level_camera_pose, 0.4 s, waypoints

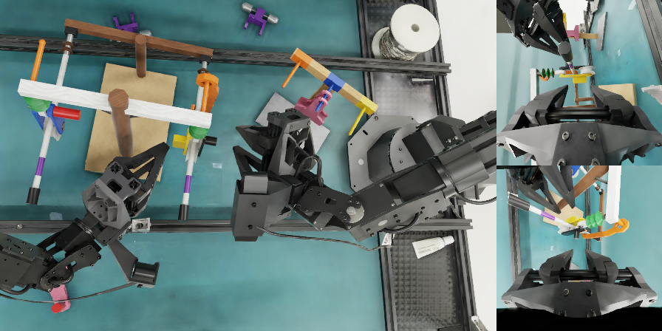R 125 589 170, -52 63 57, -2 -68 73, 27. L 10 626 148, 66 12 74, -6 99 -11, 51. Camera 758, 22 95 22, 98 -22 0
R531647293448563557498432573027 L502657287566512574494599489051

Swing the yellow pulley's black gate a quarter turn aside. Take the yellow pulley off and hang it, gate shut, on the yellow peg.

R529645286442551564504424564029 L502656287566512574494599490052
